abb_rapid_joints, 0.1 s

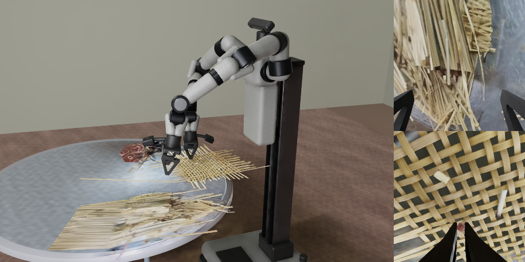R joints -35 53 -73 -118 -56 -9 -69, 293 -88 26, 0 0 -100, 30 95 0, 8. L joints -85 26 -108 -50 105 43 -12, 507 269 160, 20 -5 -98, -29 -96 -1, 89. Camera 910 1703 847, -32 -88 -34, -94 34 0
T_ROB_R: MoveAbsJ [-35.0,53.3,-72.7,-118.4,-55.9,-9.2,-68.5], vmax, fine, tool0;
T_ROB_R: g_MoveTo 7.7;
T_ROB_L: MoveAbsJ [-84.9,26.3,-107.8,-50.4,105.4,43.1,-11.6], vmax, fine, tool0;
T_ROB_L: g_MoveTo 88.7;

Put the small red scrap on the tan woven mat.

T_ROB_R: MoveAbsJ [-34.6,53.0,-72.9,-118.2,-56.6,-9.3,-67.8], vmax, fine, tool0;
T_ROB_R: g_MoveTo 19.2;
T_ROB_L: g_MoveTo 89.6;
